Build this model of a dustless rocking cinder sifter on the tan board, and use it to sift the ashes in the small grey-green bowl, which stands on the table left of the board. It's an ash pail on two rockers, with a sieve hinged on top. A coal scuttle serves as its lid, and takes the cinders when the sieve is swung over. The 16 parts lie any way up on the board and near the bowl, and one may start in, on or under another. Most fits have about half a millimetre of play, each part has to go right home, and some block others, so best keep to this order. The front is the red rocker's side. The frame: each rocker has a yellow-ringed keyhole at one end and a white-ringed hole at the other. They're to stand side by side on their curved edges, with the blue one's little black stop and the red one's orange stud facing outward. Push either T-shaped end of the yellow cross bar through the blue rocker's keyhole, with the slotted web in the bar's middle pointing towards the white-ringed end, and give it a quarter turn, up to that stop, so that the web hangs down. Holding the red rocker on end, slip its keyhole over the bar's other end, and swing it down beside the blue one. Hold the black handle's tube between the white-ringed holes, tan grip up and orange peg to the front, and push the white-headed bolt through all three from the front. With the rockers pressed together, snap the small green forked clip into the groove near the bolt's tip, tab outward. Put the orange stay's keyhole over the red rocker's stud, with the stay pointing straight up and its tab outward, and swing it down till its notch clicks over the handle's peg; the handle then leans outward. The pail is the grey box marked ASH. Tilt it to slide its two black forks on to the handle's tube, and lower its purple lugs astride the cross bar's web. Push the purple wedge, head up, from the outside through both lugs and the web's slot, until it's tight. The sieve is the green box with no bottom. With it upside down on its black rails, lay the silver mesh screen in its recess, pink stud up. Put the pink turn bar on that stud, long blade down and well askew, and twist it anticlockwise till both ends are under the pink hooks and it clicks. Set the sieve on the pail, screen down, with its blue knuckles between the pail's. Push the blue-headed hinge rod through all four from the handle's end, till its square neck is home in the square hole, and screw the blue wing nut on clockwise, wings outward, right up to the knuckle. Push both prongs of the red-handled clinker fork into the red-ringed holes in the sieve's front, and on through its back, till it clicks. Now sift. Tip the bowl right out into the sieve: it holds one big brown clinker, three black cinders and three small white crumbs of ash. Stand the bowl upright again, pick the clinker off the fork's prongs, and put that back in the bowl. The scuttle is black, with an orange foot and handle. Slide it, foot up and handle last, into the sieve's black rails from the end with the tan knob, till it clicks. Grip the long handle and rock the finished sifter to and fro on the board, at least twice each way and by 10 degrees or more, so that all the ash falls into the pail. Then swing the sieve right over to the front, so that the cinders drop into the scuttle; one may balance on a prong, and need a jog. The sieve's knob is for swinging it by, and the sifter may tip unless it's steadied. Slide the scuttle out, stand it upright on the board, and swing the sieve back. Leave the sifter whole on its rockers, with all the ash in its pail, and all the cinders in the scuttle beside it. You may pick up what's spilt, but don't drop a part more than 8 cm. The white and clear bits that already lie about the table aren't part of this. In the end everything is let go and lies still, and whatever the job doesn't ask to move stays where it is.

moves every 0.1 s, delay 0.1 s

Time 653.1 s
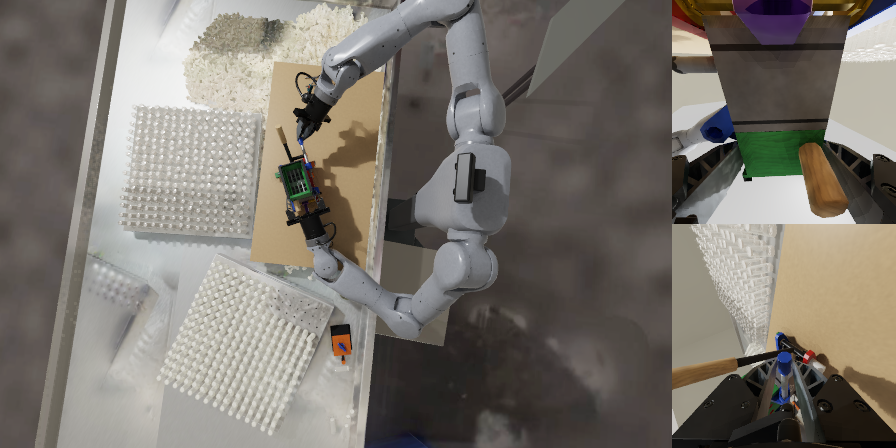C586 R469750338449561439568572515016e569678400 L469737297470479593405498469071e556751196

R506498482
R503498490
R501498495
R501498496
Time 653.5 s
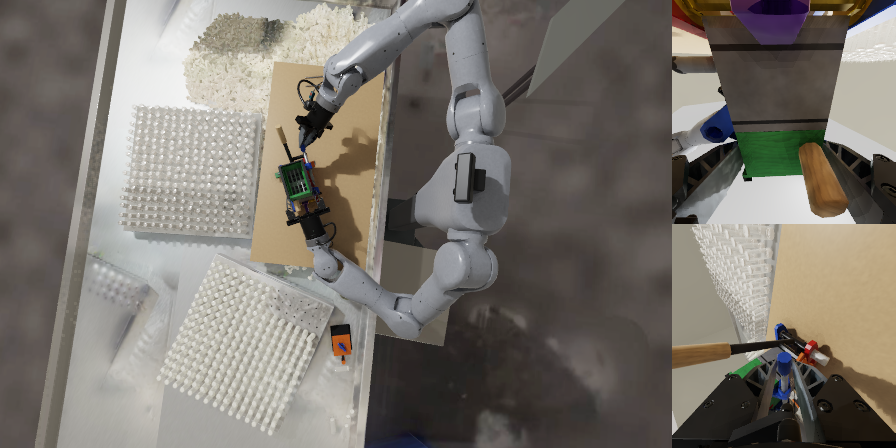C586 R471750332449561439567572516016e568677400 L469737297470479593405498469071e556751196

R501499496
R501499496
R501498496
R501498496
R501498496
R501498496
R501499496
R501499497
R501499497
R501499498
R501499498
R501499498
R501499498
R501499498
R501499498
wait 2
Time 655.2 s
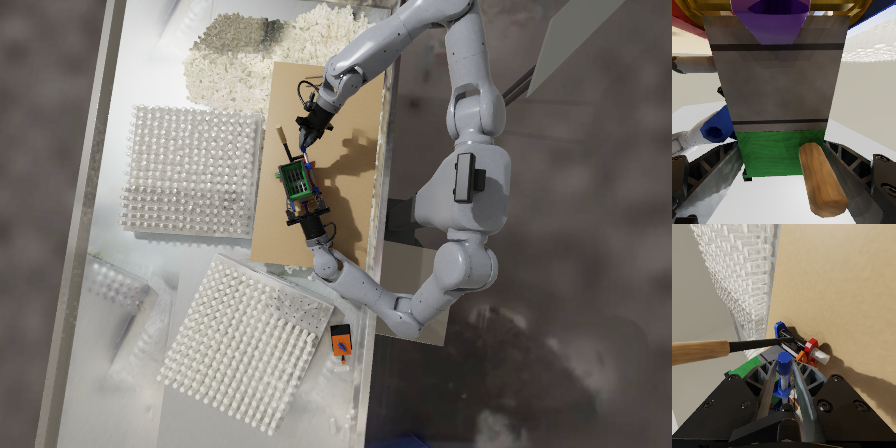C586 R471750331450561438567572516016e568677399 L469737298470479593405498469071e556751196

hold
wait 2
R500498501502501500490
R500498500505501499490
R500498499504501500490
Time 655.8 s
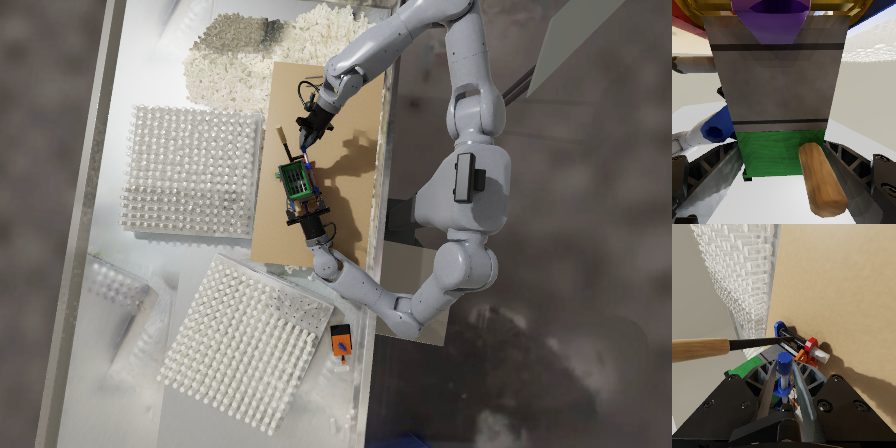C586 R471749330450562439568572517016e568677399 L469737298470479593405498469071e556751196

R500499498
R500500498
R500500497
hold
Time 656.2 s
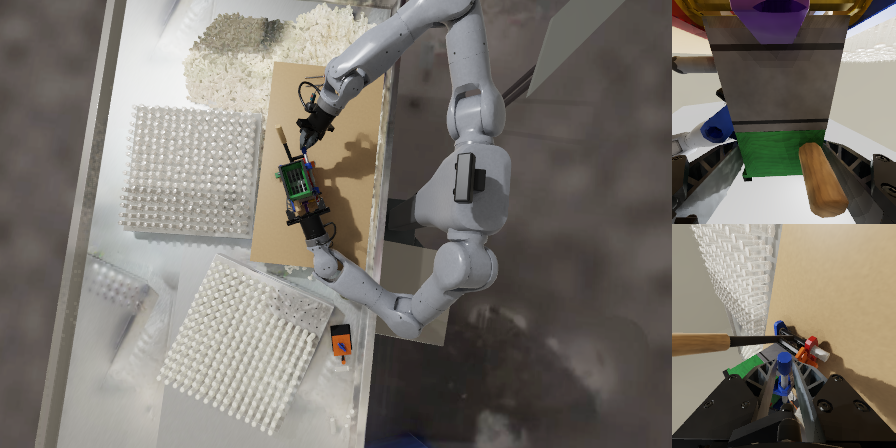C586 R472749329450563441568571518016e568676399 L469737298470479593405498469071e556751196

hold
hold
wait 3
R500500499
R501500496
